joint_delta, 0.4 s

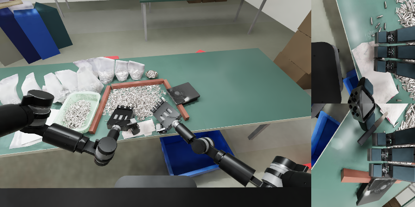R joints 115 -77 -126 -54 60 -10 -68, 524 -55 42, 17 -36 -92, -98 -1 -18, 10, tips -111 -72 125, -93 -90 114, -64 -102 117, -43 -122 111. L joints -137 -72 19 84 26 -90 68, 472 129 47, -23 -8 -97, 83 50 -24, 30, tips -111 68 129, -99 101 126, -76 120 123, -53 139 119. Torso joints 13. Base. Camera 43 0 808, 63 0 -77, 0 -100 0

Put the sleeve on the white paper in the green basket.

R500500500500500500500499t499500500i500500500m500500500r500500500 L493513504520499492500499t500500500i500501500m500501500r499501500 B500500500
